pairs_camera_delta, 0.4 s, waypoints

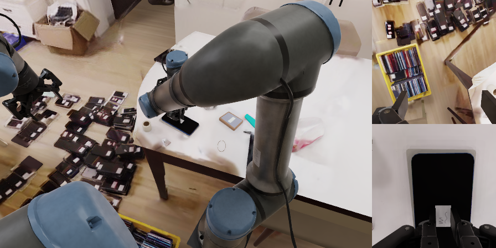R -27 -22 1024, 1 62 78, 59 -64 50, 20. L -412 -46 713, 3 50 87, 56 -73 40, 87. Camera 818, -1 -62 -78

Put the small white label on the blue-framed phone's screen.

R: position x=+0 y=+0 z=+0 rotation rx=-0.1 ry=+0.1 rz=+0.0 grip=+10 | L: position x=+0 y=+0 z=+0 rotation rx=+0.1 ry=+0.0 rz=+0.0 grip=+1
